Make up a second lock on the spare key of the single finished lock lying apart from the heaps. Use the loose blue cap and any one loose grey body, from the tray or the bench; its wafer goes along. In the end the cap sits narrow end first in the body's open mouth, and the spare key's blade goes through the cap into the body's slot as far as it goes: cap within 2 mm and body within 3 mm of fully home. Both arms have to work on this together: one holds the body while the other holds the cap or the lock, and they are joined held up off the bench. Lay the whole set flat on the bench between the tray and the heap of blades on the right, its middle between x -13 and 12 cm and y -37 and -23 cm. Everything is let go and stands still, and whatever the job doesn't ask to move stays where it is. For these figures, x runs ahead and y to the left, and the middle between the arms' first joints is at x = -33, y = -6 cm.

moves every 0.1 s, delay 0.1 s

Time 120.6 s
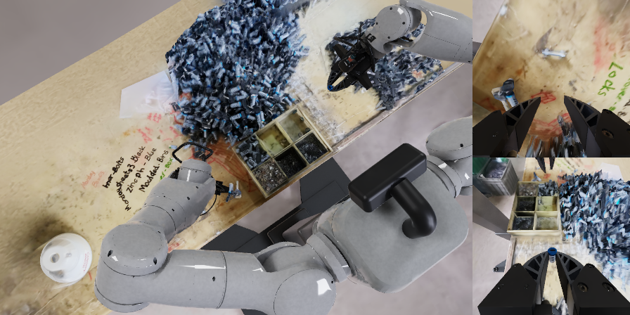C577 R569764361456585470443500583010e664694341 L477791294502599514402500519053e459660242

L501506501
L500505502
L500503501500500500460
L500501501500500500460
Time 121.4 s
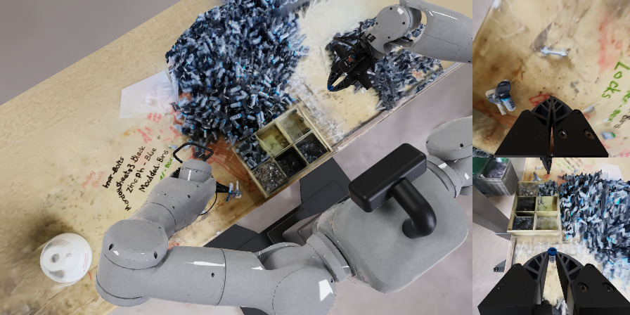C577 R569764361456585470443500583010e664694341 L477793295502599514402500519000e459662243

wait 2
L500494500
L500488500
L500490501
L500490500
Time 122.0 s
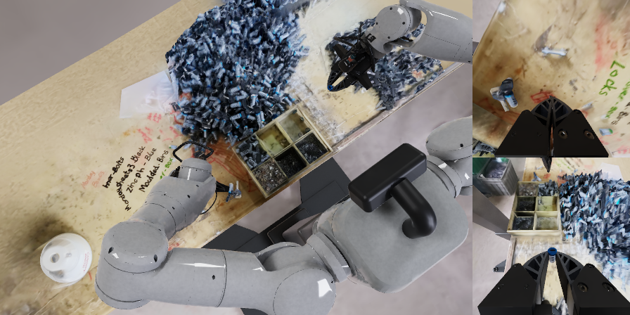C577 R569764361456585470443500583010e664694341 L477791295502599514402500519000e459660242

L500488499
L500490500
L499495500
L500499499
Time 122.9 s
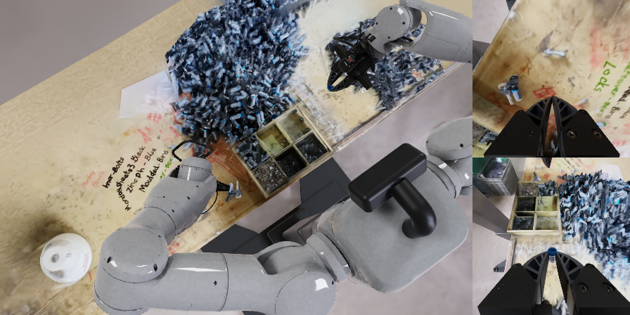C577 R569764361456585470443500583010e664694341 L478787294502599514401500517020e460658240

L513492497500496499523
L509494498500497500510
L510495498501498500500
L512495497501497500500
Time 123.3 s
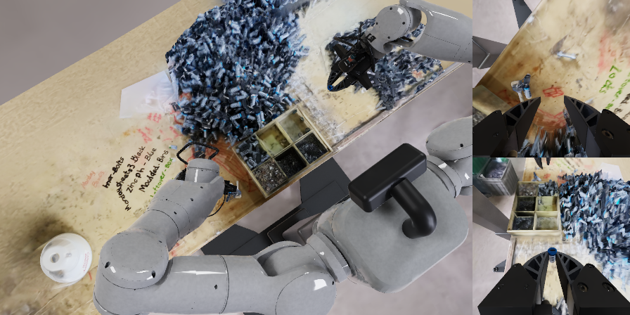C577 R569764361456585470443500583010e664694341 L483785293502599513401500512053e460657238

L515495496500496500500
L514496497500496500500
L509497499
L508499498500498500500
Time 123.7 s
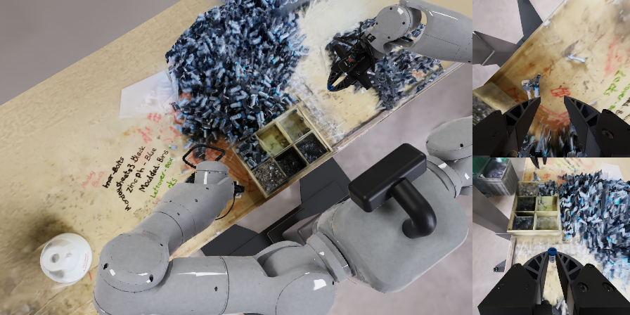C577 R569764361456585470443500583010e664694341 L488783291501599514400500507053e460657238

L509499498500497500500
L511499497500498499500
L510499497501498500500
L509500497501498500500
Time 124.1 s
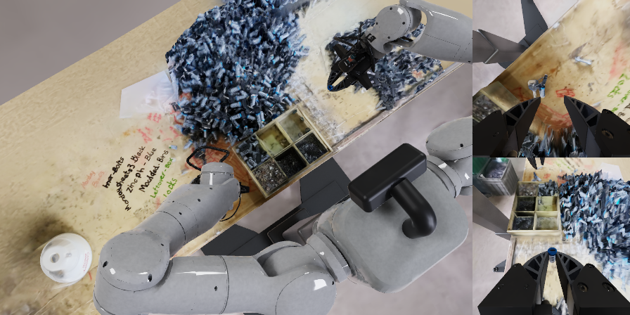C577 R569764361456585470443500583010e664694341 L491783291500599514400500503053e460657238

L509500497500498499500
L506500498
L505500499500498500500
L506500499
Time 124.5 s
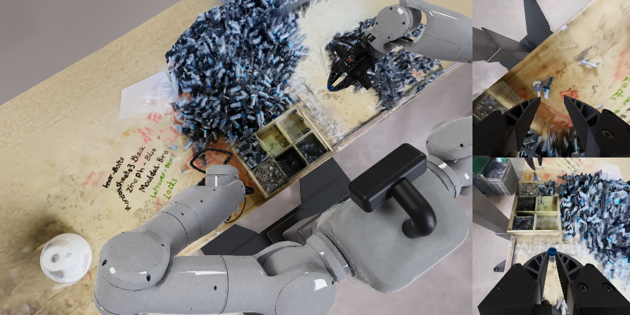C577 R569764361456585470443500583010e664694341 L493783290500599514400500500053e460658238

L506500499
L506500498500499500500
L505500498
L505500498500499500500
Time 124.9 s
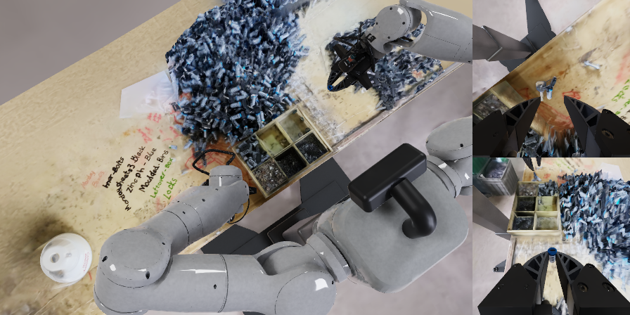C577 R569764361456585470443500583010e664694341 L495783289499599514400500498053e460658239

L504500499
L505500499500499500500
L505500499
L505500499500499499500
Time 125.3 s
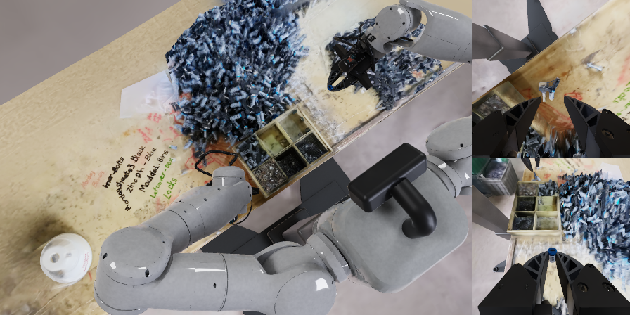C577 R569764361456585470444500583010e664694341 L497783289499599514400499497053e460658240

L504500499
L504500499500499500500
L504500499
L505500499500499500500
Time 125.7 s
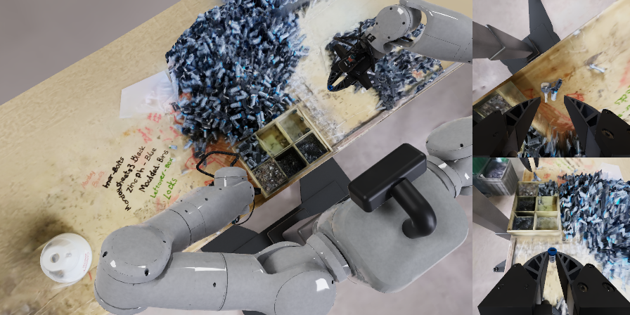C577 R569764361456585470444500583010e664694341 L498783288499599514400500495053e460659241

L503500499
L502500499
hold
hold
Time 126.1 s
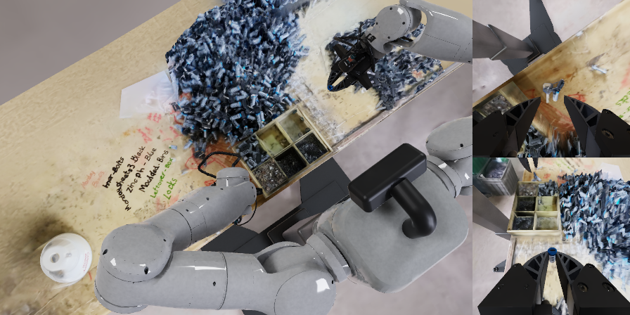C577 R569764361456585470444500583010e664694341 L499783288499599514400500495053e460659241

L501504500
L501508501
L500509501
L500509501
L500509502
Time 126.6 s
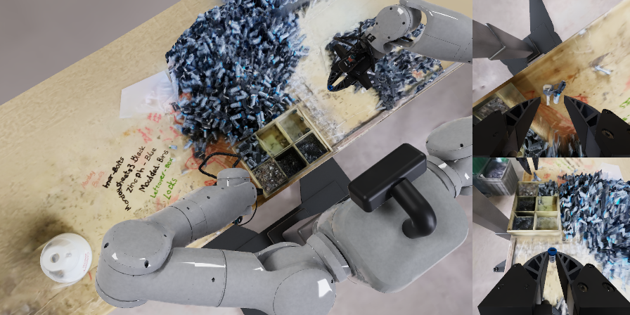C577 R569764361456585470444500583010e664694341 L499785288499599514400500494053e459661243

L501510502
L501511502
L501511501
L500507500
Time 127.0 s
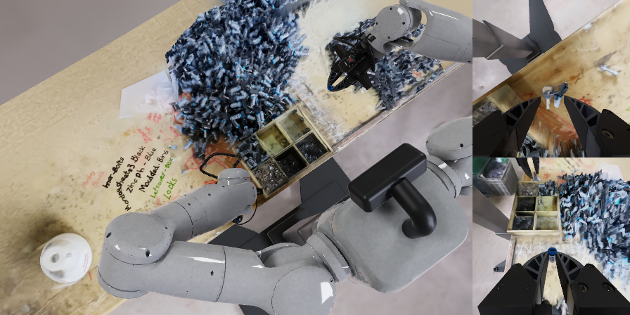C577 R569764361456585470444500583010e664694341 L499789289499599514400500494053e459663247

L500506501
L500508502
L500507502
L500506501
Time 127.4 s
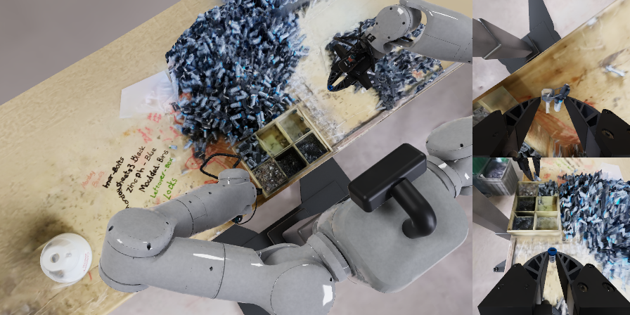C577 R569764361456585470444500583010e664694341 L499792289499599514400500494053e459665249

L500505502
L500503501500500500460
L500501501500500500460
L500500501501500500460
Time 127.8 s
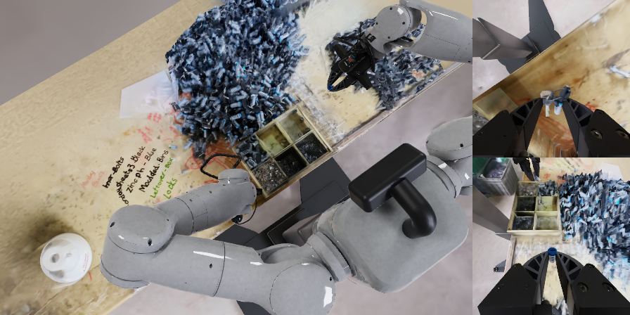C577 R569764361456585470444500583010e664694341 L499794289499599513400500494039e459667250

L500500501501500500462
L500500499500500500462
L500500499499500500462
L500494499
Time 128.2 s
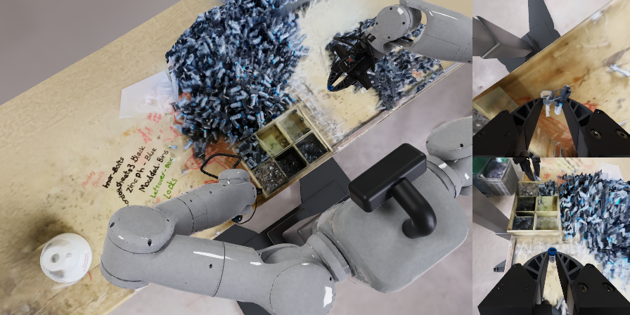C577 R569764361456585470444500583010e664694341 L499793289499599514400500494039e459666249

L499488500
L499490502
L499490501
L499487500
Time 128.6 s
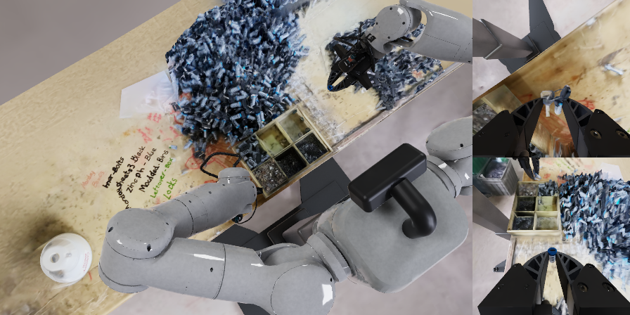C577 R569764361456585470444500583010e664694341 L499790289499599514400500495039e459664248

L499490501
L498496501
hold
hold
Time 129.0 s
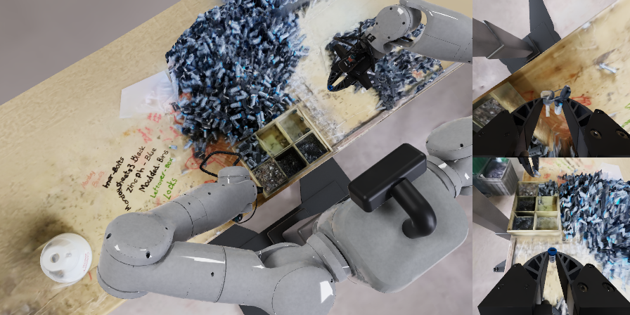C577 R569764361456585470444500583010e664694341 L499787289499599514400500494039e459662246

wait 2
L502499500500499498490e500500497
L509498500500497494490e499500493
L517495500499494488490e498500489
L525490502498491482490e498500483
L531483508499488477490e497501479
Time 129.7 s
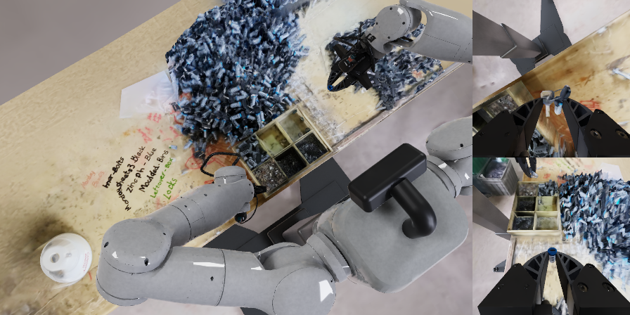C577 R569764361456585470444500583010e664694341 L505786289512599512401513489039e459662242

L537474516501486473490e498502475
L538462525503484469490e498503473
L537450533506483467490e499504471
L531438540508482466490e500505471
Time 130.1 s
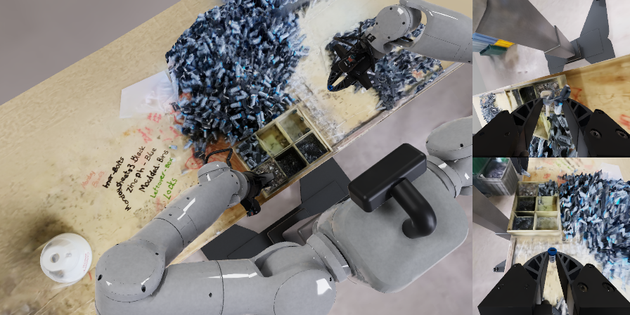C577 R569764361456585470444500583010e664694341 L522773295549585519420552471039e458663233

L524428543510483465490e501507472
L512422545512483466490e501508473
L501421542513484468490e502508476
L492425537512486472490e502508479
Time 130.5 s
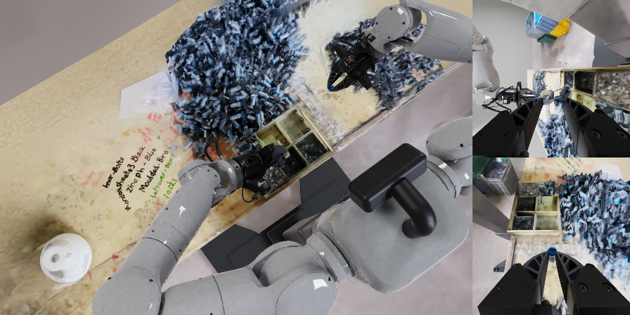C577 R569764361456585470444500583010e664694341 L532743311576548544464587467039e458666222

L487436528511489477490e502508483
L486449520509491482490e502506487
L490470512505494490490e501504492
L495489505502498496490e500502497
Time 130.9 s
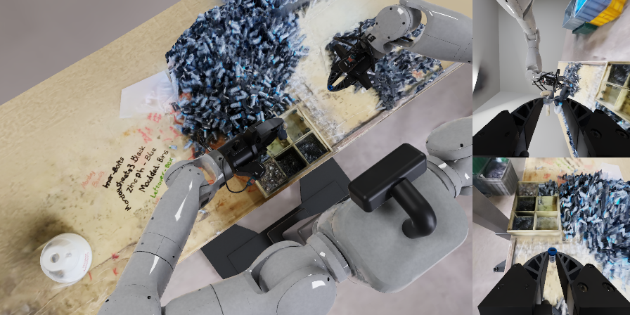C577 R569764361456585470444500583010e664694341 L528720321578517560497597477039e459668216

L498497502
hold
hold
hold
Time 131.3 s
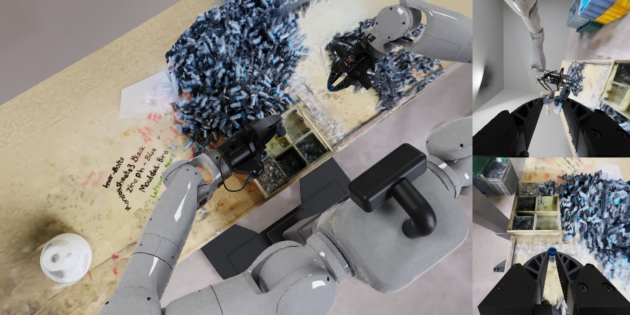C577 R569764361456585470444500583010e664695341 L527718322578514561500597478039e459669215

R496500502502499501491e499501500
R486501506507496505491e498505501
R471501510513492512491e496511502
R456498510517489518491e494516503
R444490507520487522491e491520503
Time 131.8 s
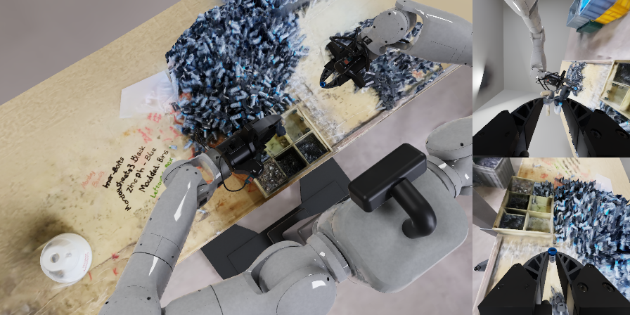C577 R561764365448583478439482577010e662697342 L527718322578514561499598478039e459669215

R434479500522485527491e490523502
R430466490522483532491e489526501
R432456477520482534491e489527499
R440447466517482535491e488527498
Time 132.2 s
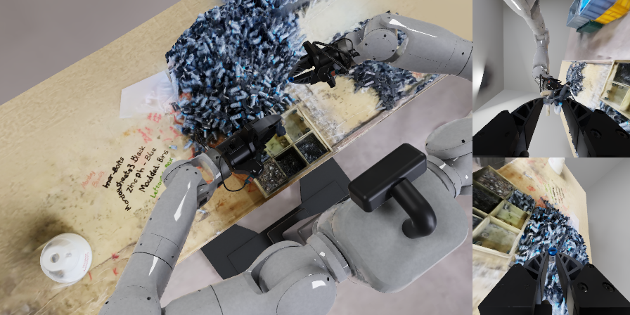C577 R535754365422561488442435549010e659706342 L527718322578514561499598478039e459669215

R451442457514482535491e488527496
R465442454511483532491e489525495
R477447454508484528491e490522495
R487455459506486524491e491519495
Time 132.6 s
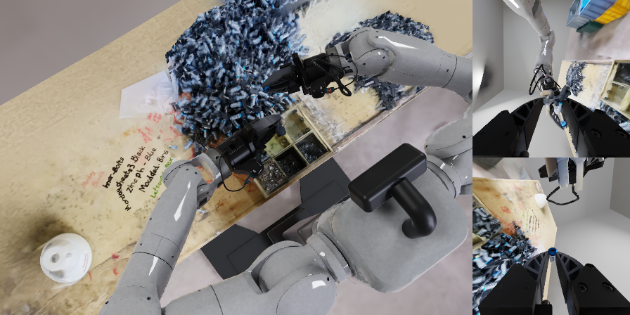C577 R517731348406523474471407522010e655716341 L527718322578514561499598478039e459669215

R494466468504489518491e493514495
R498480481502494510491e496509497
R500491492501498504491e499504498
R500497497
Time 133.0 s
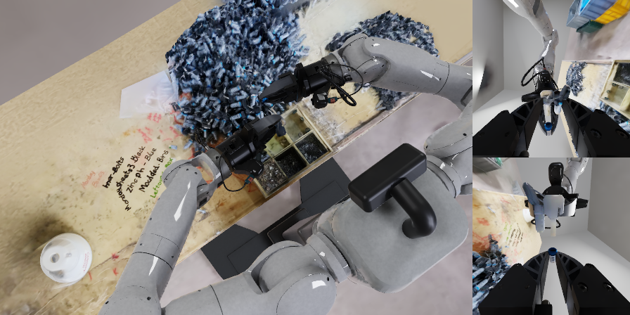C577 R515720337407505463489402514010e652721339 L527718322578514561499598478039e459669215

R500498499
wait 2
L498500503
L497501505
L497502506
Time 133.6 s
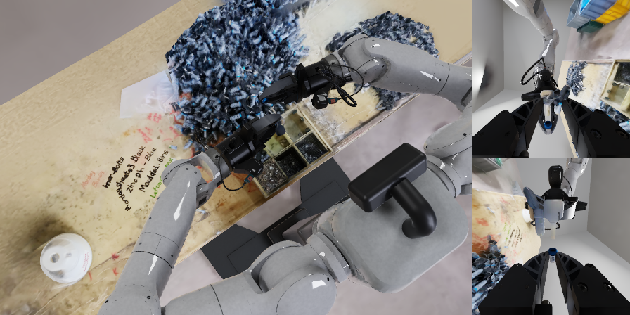C577 R515719337407504462490402514010e652721339 L526718323578514561500598478039e459668216

L497502505499500499490
L497501505
L497501505
L498501504
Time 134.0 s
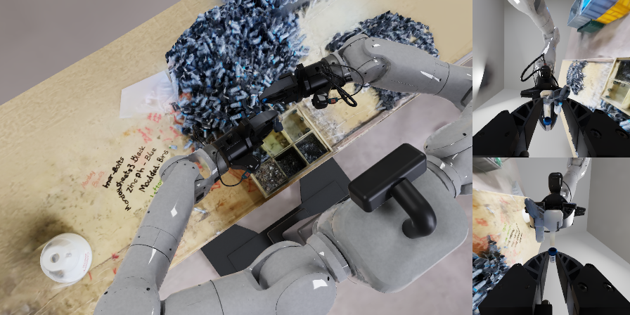C577 R515719336407504462490401514010e652721339 L525718325578514561501597477039e459667219

L498502503
L498501503
L498501503
L498501503
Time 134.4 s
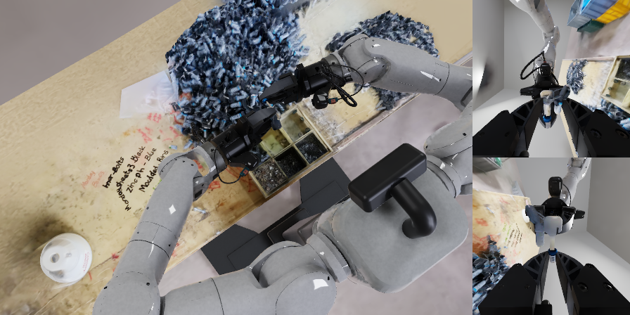C577 R515719336407504462490401514010e652721339 L524719327578514561501597477039e458667221

L498501502
L498501502
L498501503
L498501503
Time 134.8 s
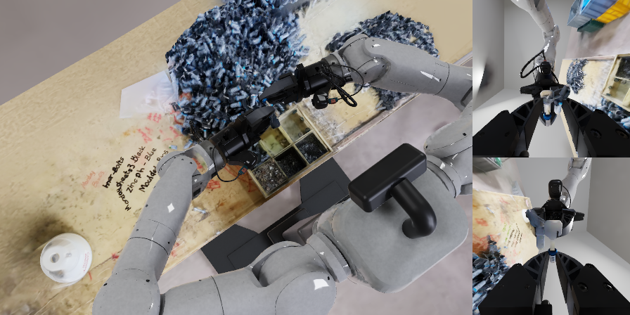C577 R515719336407504462490401514010e652721339 L523719328578514561501597477039e458666222

L499501503
L498501503
L498501503
L498502503
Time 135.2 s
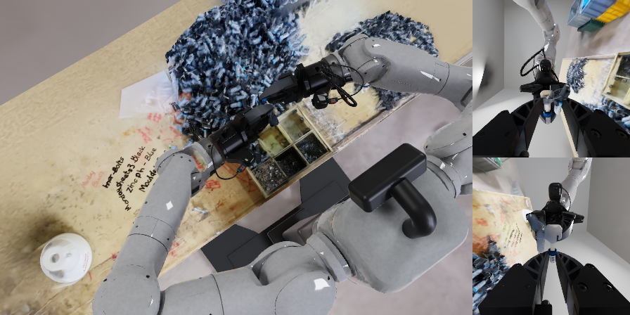C577 R515719336407504462490401514010e652721339 L523719329578514561501597477039e458666224

hold
hold
hold
hold
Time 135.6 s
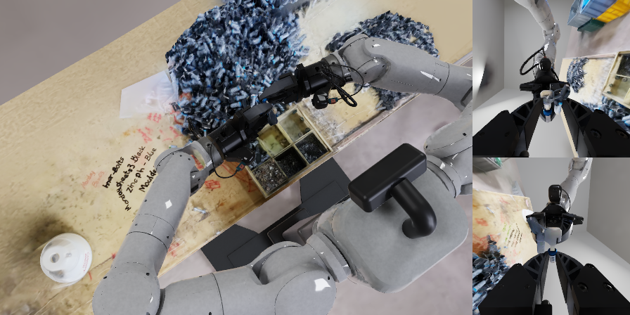C577 R515719336407504462490401514010e652721339 L522719330578514561501597477039e458666225

L499501501
L498501502
L498501502
L498501503
L497501504
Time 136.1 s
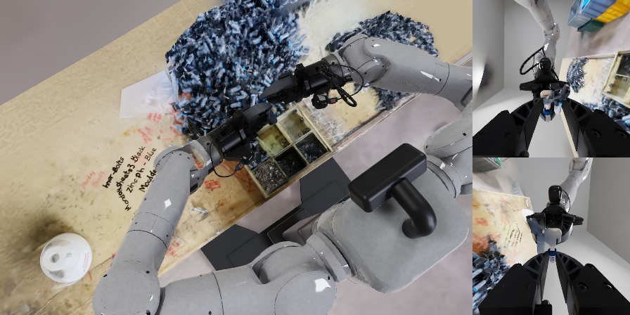C577 R515719337407504463490401514010e652721339 L522719330579514560501597477039e458666225

L497501504
L498501503
L498501503
L498501503
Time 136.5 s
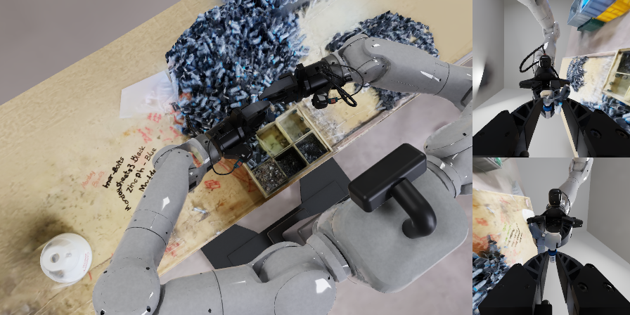C577 R515719337407504462490401514010e652721339 L521720331578514561501597477039e458666227

L498501503
L498501504
L497501504
L497501503
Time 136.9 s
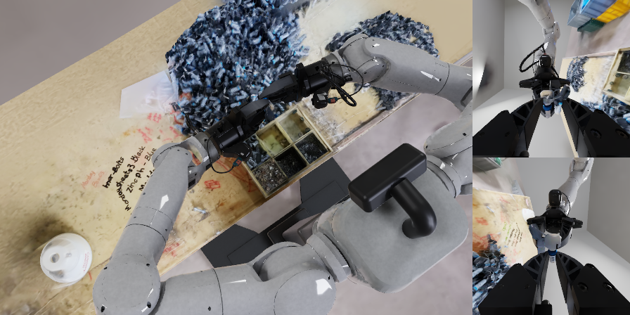C577 R515719337407504463490402514010e652721339 L521720332579514560501597477039e458666228

R500499498 L497500502
R500499498 L498500502
R500499498 L498500502
R500499498 L497501502
R500499498 L497501502
R500499498 L497500502
R500499498 L498500502
R500499498 L498500502
R500499498 L497501502
R500499498 L497501502
R500499498 L497500502
R500499498 L497500502
R500499498 L498500501
R500499498 L499500499
R500499498 L500500498
hold
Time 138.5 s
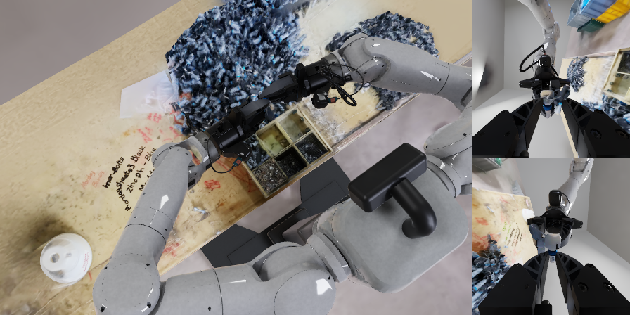C577 R515719337407504463490401514010e652721339 L521720332579514560501597477039e458666228

R500500499499500500514
R500500500499500500506
hold
R500503503
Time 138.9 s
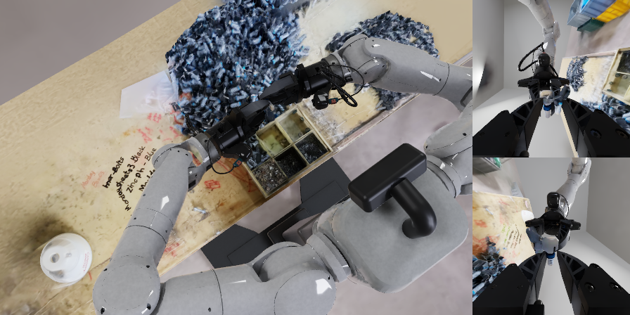C577 R515719336408503462490402515017e652721339 L521720332579514560500597477039e458666227

R500503503
R500503503
R500502503
R501502504 L498500500
R502502504 L497500499
R504502505 L496500499
R504502506 L495500499
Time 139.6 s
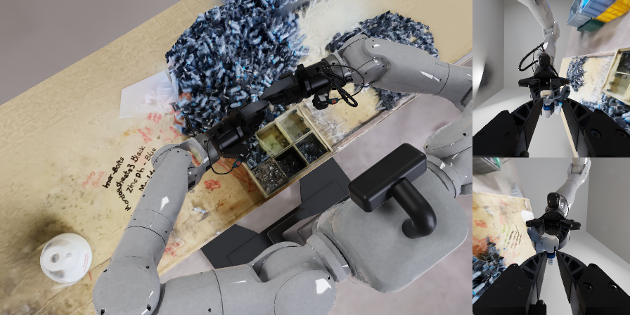C577 R516719336408503461491402515016e652721339 L520720332578514560501597477039e458666227

R503502505 L497499499
R503502505 L497499499
R504502506 L497499499
R504502506 L496500499
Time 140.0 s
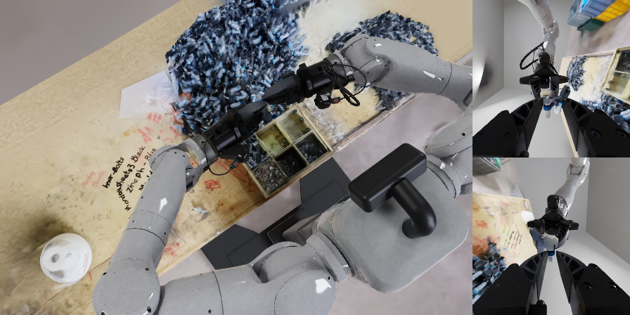C577 R517718336408503461491402515016e653720339 L519720331578514561500597477039e458666226

R504503506 L497499498
R503503505 L498499499
R502503505
R501502505
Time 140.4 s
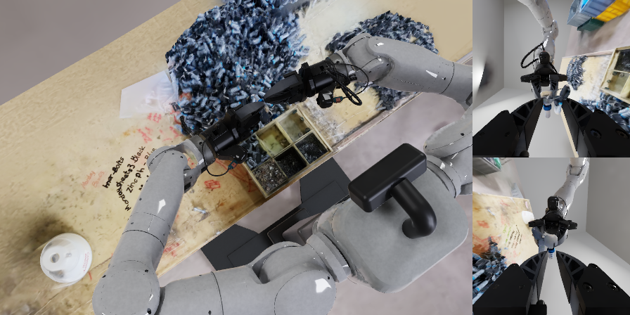C577 R518719336408503461491402515016e654719338 L518720331578514561500597477039e458666225

R500502505
R500502505
R500502505
R500502505
R500502505
R500502504
R500501502
hold
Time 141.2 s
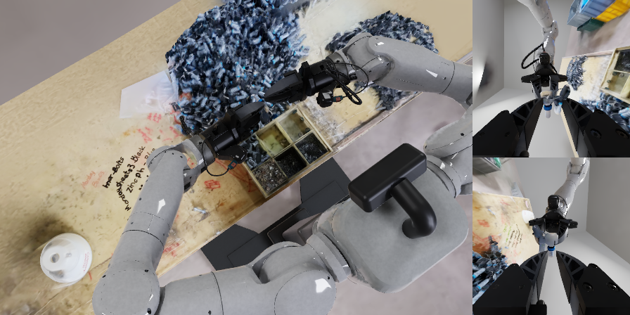C577 R518719337408503462490402515016e655719339 L518720331578514561501597477039e458666225

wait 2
R503505503502500498500e502497500
R509517508504501492500e508489500
R520533516506503484500e514479501
R532546524508504476500e520468500
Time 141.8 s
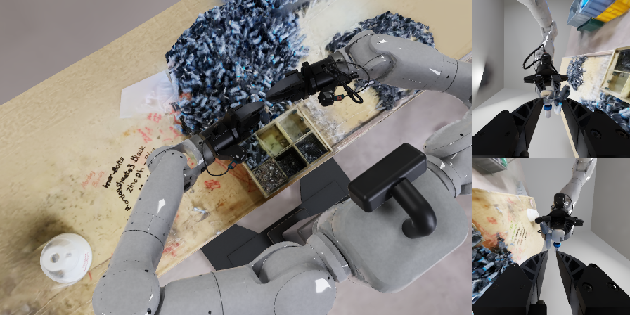C577 R520724340408512463483402511016e657715339 L518720331578514561501597477039e458666225

R546553530510504470500e522458500
R560555534512504466500e521450499
R573551537513504463500e519443498
R583542538513503461500e514439497
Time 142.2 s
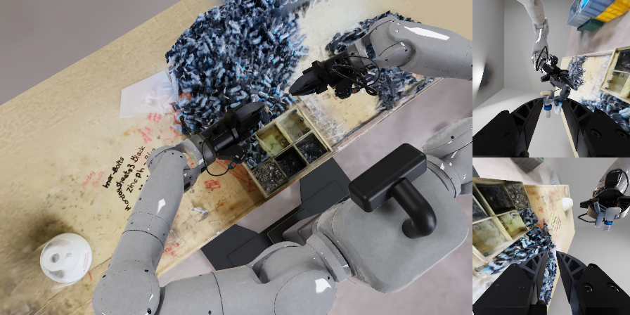C577 R541745352421556473442418499016e664698338 L518720331578514561501597477039e458666225

R589530537512503460500e507437496
R592518535512504461500e503439493
R585504530511502463500e496443494
R577494525509502467500e493449494
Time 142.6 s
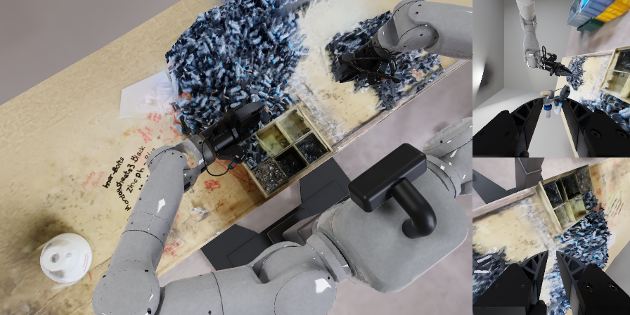C577 R577756366463592489408462492016e667675336 L518720331578514561501597477039e458666225

R563488520508502473500e491458494
R547487515506501480500e492469495
R527491507504500488500e494481497
R510496502501500495500e497492499
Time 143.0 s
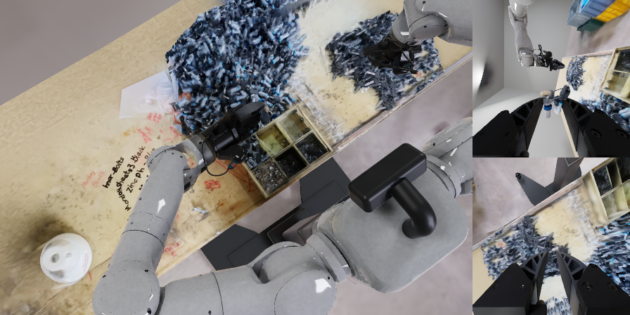C577 R600752374497600499400497492016e665660334 L518720331578514561501597477039e458666225

R502500500
hold
hold
hold
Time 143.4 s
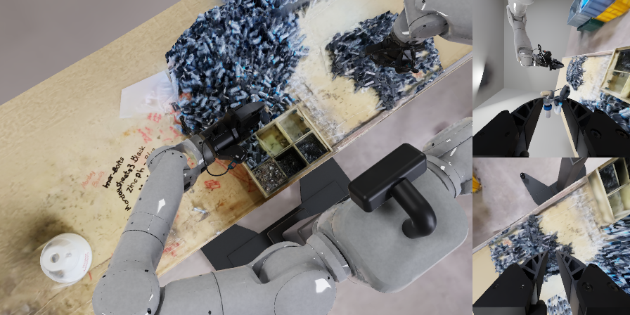C577 R601752374500600500400500492016e664658334 L518720331578514561501597477039e458666226

hold
L501503500499501501490e500499502
L505512500497504505490e500497509
L509524501495507511490e500493519
L513534501493511517490e501491530
L515543502492515521490e503490539
